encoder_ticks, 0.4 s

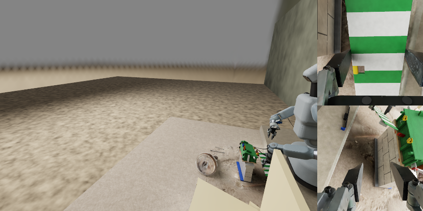R joints -111 27 36 106 -14 42 -31, 212 -214 351, 19 80 -57, 83 18 53, 40. L joints 76 -56 -14 -101 31 25 68, 263 173 202, 1 -37 -93, -98 -20 7, 67. Camera 602 1836 1219, 44 -86 -28, -89 -45 0
786,2357,2455,3254,1894,2526,1700,40,2913,1413,1888,902,2398,2328,2821,67

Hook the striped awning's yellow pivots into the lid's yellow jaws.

759,2349,2463,3304,1774,2515,1762,39,2909,1373,1906,868,2394,2374,2831,26
